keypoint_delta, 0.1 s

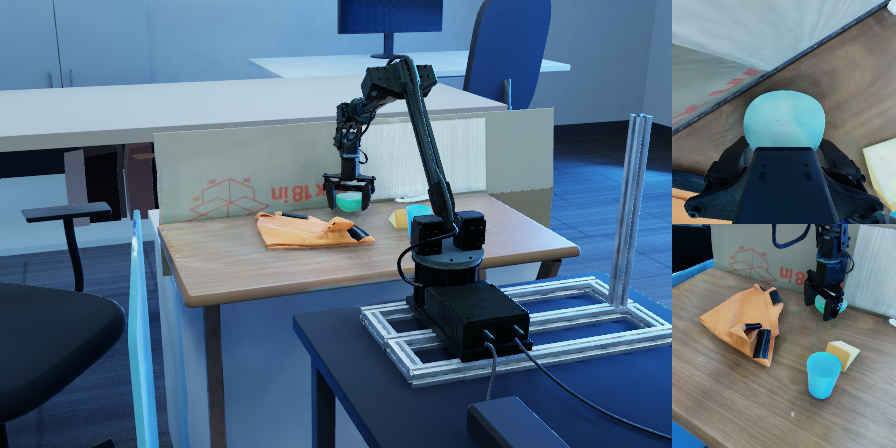R 25 435 1411, 0 100 0, 98 0 -20, 56. Camera 458, 0 32 95, 100 0 0

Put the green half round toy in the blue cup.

R503500501507501499497499501
